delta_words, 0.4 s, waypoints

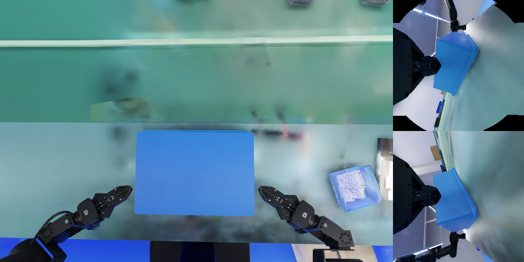R 192 768 -141, -81 23 54, -59 -29 -75, 0. L -248 768 -136, 83 22 52, -56 29 78, 0. Camera 881, -3 100 7, 100 3 0

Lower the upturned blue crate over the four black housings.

R left 2 down 1 near 1 tipleft 1 L down 3 tipright 1
